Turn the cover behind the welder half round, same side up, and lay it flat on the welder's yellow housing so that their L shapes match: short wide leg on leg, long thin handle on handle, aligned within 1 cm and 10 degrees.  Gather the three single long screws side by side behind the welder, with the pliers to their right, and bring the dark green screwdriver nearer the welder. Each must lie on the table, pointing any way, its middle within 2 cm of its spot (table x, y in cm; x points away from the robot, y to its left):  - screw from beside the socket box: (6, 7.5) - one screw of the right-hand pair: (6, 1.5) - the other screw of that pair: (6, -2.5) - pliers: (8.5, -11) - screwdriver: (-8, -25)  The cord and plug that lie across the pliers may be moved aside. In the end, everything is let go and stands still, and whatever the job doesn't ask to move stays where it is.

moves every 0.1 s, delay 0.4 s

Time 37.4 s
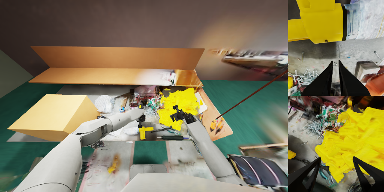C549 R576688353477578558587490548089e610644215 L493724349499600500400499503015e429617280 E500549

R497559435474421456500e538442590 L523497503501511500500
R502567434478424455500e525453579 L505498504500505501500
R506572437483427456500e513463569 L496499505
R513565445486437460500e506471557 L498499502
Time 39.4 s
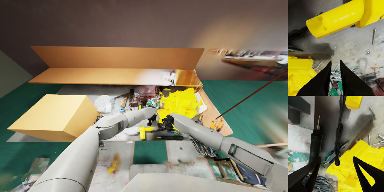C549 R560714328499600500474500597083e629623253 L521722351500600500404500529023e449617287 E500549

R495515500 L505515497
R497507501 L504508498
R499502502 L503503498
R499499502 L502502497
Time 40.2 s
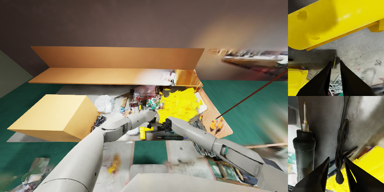C549 R561729327500600499476501597041e623628252 L522732349500600500404500529023e455620285 E500549

L501501498
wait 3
R500499501500500500468 L500501500500499500493
R500500500500500500468 L500501500500500500493
R500500500500500500480 L500501499500500500479
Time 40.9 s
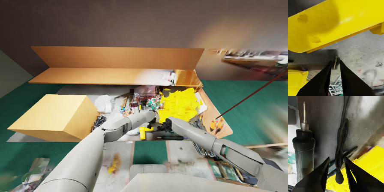C549 R561729328500600500476500597041e623628252 L522733348501600500404501529023e455620285 E500549

R500500499500500500488 L501500500500500500484
R500500499500500500488
R499500499500500500488
R503494494 L499489500
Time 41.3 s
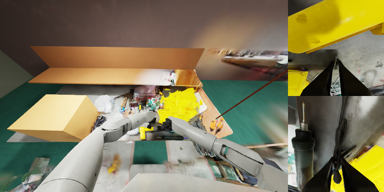C549 R561729328500600500476500597023e623628252 L522733348501600500404501528010e455620285 E500549

R506488489 L498478500500499500500e481498500
R509474491 L485477498498494499497e471498498
R515466495499499500490 L465485498496488501497
R524467501500491500490 L445494497495486502497
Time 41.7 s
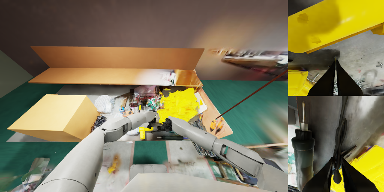C549 R561729328500600500476500597023e624628252 L522733348500600500404500528004e454620285 E500549

R529472505501483500490 L436500494494486503497
R539481505501475499490 L448507491495490502497
R546487502501471499490 L464511491496495501497e479495498
R548490502501469499490 L485513492e493496501
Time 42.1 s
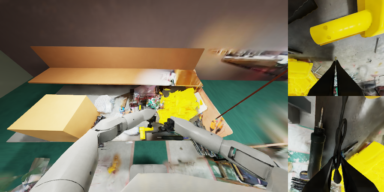C549 R563720324499600498472501596023e630624250 L518724347502600497402502519004e446620284 E500549

R549489503501469499490 L498512494
R548487504500470499490 L502508502
R547487504500470499490 L503507500
R542488504501473500490 L501504500
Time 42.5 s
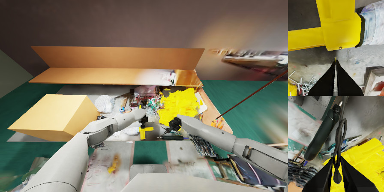C549 R577714324499600499439500579023e641614250 L499728343499599489400500507004e435619281 E500549

R537490502501476500490 L500502500
R527493501500484499490
R517496501500490499490
R507498501500496500490
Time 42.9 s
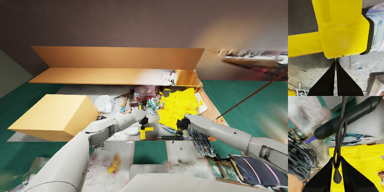C549 R594710325500600500411500546023e651604248 L500731342500599490400501508004e436619281 E500549

hold
hold
R498499500
hold
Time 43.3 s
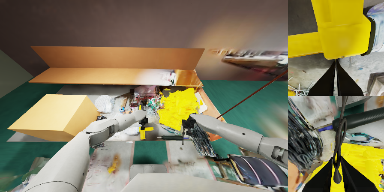C549 R605708326501600500404501526023e655598247 L500731342500599490400501507004e436620281 E500549

hold
hold
hold
hold
hold
